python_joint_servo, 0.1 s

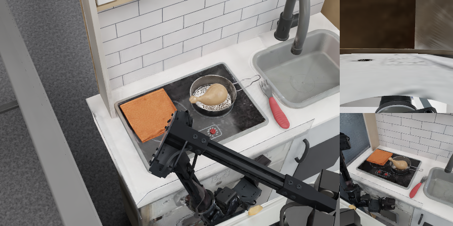R joints 46 72 39 112 -81 109, 177 -33 -63, 38 -92 1, 1 1 100, 41. Camera -158 331 766, 53 -24 -81, -41 -91 0
arm.servo_j([0.798, 1.260, 0.685, 1.951, -1.409, 1.909])
arm.gripper.move(0.041)

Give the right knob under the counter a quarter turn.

arm.servo_j([0.798, 1.261, 0.685, 1.951, -1.412, 1.909])
arm.gripper.move(0.056)
